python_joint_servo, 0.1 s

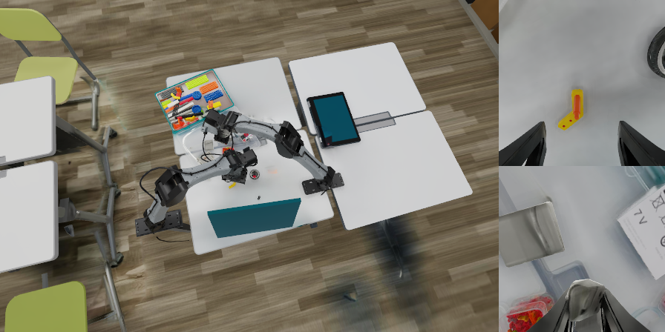R joints 52 142 126 -55 2 -13, 345 38 53, 22 24 -95, 90 -43 10, 25. L joints -73 123 96 -64 2 -48, 115 11 54, -4 0 -100, -42 -91 1, 60. Camera -166 31 1160, 28 -9 -96, -23 -97 2
right.servo_j([0.912, 2.477, 2.196, -0.960, 0.035, -0.232])
right.gripper.move(0.025)
left.servo_j([-1.267, 2.142, 1.684, -1.126, 0.037, -0.835])
left.gripper.move(0.060)

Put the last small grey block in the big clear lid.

right.servo_j([0.909, 2.517, 2.139, -0.908, 0.036, -0.234])
right.gripper.move(0.020)
left.servo_j([-1.271, 2.172, 1.580, -1.033, 0.045, -0.849])
left.gripper.move(0.050)
